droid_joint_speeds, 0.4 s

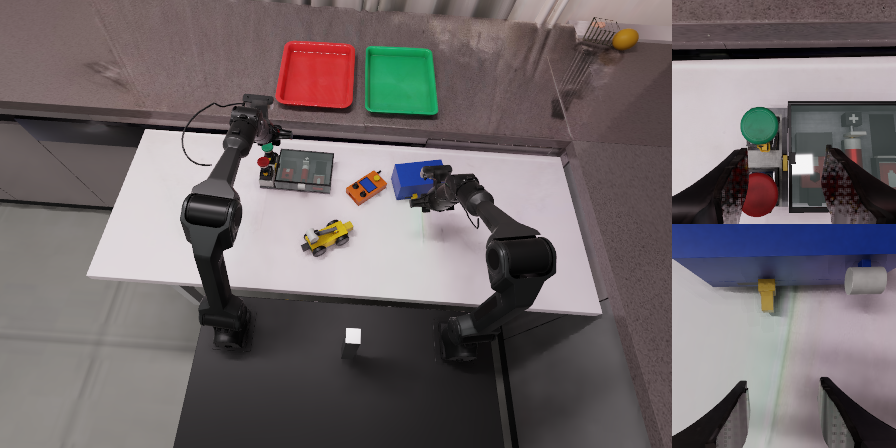R joints 9 97 -58 1 36 -1, 361 -230 101, 34 7 -94, 18 -98 -1, 39. L joints -6 110 -95 0 47 -3, 494 248 197, 53 -1 -85, -4 -100 -1, 43. Camera -179 37 995, 46 0 -89, 5 -100 2

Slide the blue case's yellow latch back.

done
